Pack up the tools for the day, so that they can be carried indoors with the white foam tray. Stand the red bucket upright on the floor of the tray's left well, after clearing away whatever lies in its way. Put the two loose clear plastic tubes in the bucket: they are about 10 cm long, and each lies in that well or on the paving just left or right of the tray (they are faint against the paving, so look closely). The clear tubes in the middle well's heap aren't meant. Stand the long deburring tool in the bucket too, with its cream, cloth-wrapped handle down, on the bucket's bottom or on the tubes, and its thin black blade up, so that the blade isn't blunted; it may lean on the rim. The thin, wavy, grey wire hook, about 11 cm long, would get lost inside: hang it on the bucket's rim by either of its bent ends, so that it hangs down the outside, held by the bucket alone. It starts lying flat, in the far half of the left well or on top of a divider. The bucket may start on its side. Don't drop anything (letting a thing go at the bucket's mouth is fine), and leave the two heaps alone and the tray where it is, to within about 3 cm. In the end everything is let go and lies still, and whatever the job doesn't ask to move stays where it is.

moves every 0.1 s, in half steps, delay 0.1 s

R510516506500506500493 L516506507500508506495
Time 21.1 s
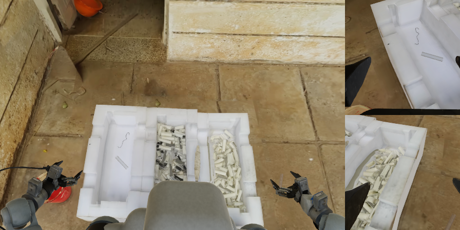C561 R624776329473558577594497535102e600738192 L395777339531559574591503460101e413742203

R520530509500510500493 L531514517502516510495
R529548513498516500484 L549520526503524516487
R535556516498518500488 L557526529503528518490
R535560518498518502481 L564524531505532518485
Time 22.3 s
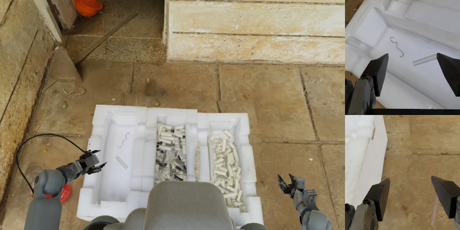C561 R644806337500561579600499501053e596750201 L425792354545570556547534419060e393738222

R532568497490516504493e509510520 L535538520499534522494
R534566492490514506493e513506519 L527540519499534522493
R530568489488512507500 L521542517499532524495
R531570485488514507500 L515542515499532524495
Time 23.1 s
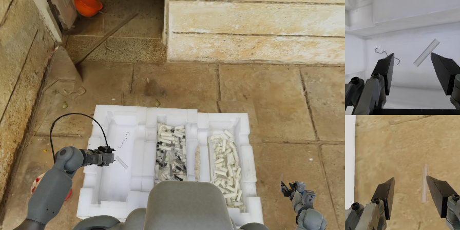C561 R656832333508573568598506482043e598755210 L435808360540586533492539408047e380732249

R529566479486512509500e527498523 L498544508495530524500
R529568477486510507500 L496542508495530524500
R527570479486510509500 L498542508495530524500
R524570493488510507500 L496544508495530524500
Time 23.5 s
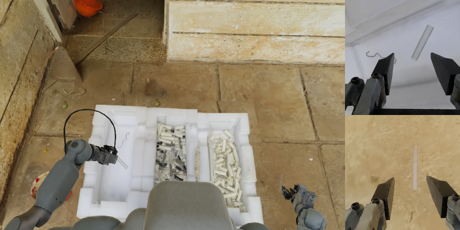C561 R661845329508579561596510474043e602756215 L434817361530593523466533412047e381734260

R520570507492508504500 L496544508495530524500
R511568524 L496546508495530524500
R511564531e521510557 L498550508495532524500
R505538522e518502535 L498554508497526520500e518514541
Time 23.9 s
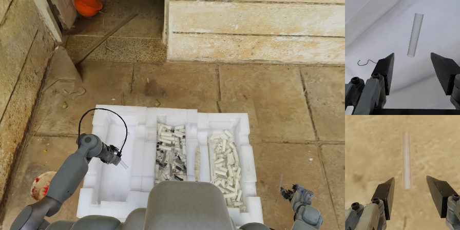C561 R665858332509582557595511470043e604759224 L433826362517598515442522422047e385739269

R504516502 L500552506497518514500e514508533
R502504496 L498546504497512512500
L500526504498506506500
L500520502
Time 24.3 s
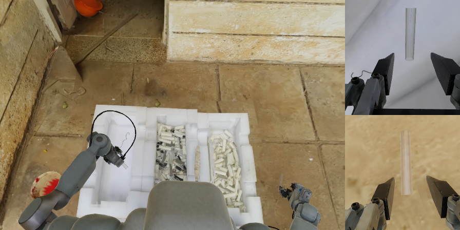C561 R665861333509582557595511470043e606759228 L433835363508599511431514429047e389742275

L498520504
L502524502
L502520502e500498508
Re512492497 L500516502e498494508
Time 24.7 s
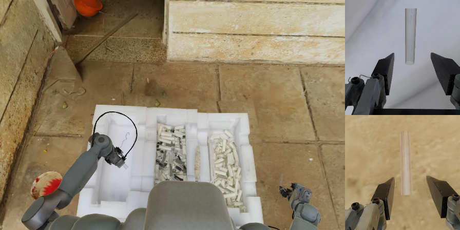C561 R665861333509582557595511470043e606759228 L434839364508599511430514429047e390744276

Re512490497 L496512500
R500502496 L496512500
R498502498 L498512502
L500514502
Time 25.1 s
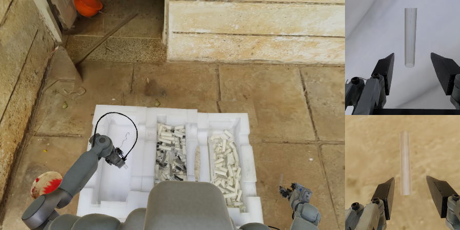C561 R665861333509582557595511470043e607758227 L433842364508599511431513429047e390743277

L500510502
L500504500
hold
hold
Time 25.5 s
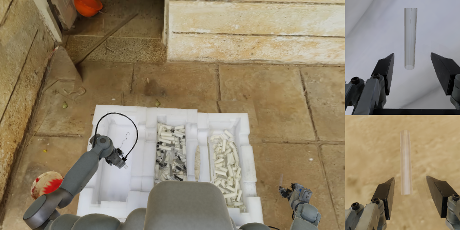C561 R665861333509582557595511470043e607758228 L433843364508599511431513429047e391744277

hold
R498514510 L502516504
R499524518500504500500 L506530506
R499526520 L506534502500502500500
R497522516500504502500 L502528500
